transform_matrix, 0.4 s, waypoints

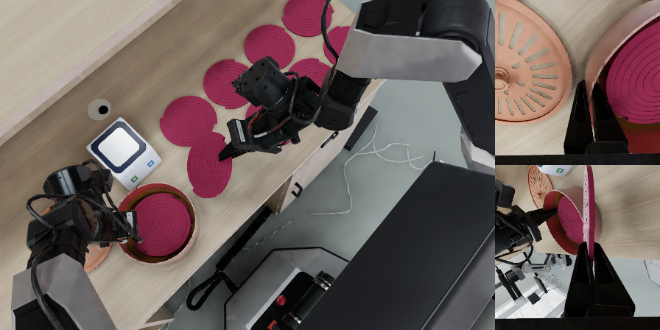R 369 -105 136, 42 60 -68, -39 -56 -73, 4. L 454 122 33, 10 -11 -99, -67 -75 2, 2. Camera 171 62 856, 21 -24 -95, -75 -66 0
right matrix: 0.818 -0.395 0.419 0.369 -0.576 -0.558 0.597 -0.105 -0.002 -0.730 -0.684 0.136; gripper: 0.004
left matrix: 0.740 -0.665 0.096 0.454 -0.656 -0.746 -0.112 0.122 0.146 0.020 -0.989 0.033; gripper: 0.002

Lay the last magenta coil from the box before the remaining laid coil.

right matrix: 0.818 -0.405 0.409 0.379 -0.576 -0.576 0.580 -0.147 0.001 -0.710 -0.704 0.122; gripper: 0.000
left matrix: 0.741 -0.664 0.100 0.454 -0.657 -0.747 -0.102 0.123 0.142 0.009 -0.990 0.038; gripper: 0.017
